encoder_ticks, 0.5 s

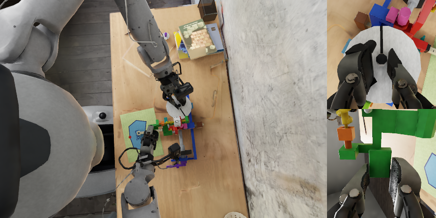R joints 14 -57 -55 -124 64 -16 -21, 270 46 175, 23 87 -44, 2 -46 -89, 26. L joints -23 -46 68 -105 12 -4 25, 393 136 139, 35 -74 -58, -90 -43 1, 13. Camera 310 -26 949, 2 19 -98, 99 -10 0
2213,1403,1422,639,2776,1868,1807,26,1788,1521,2819,856,2181,1999,2337,13

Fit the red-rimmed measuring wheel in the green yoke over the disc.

2252,1364,1452,640,2856,1954,1814,0,1788,1521,2819,856,2180,2000,2337,0
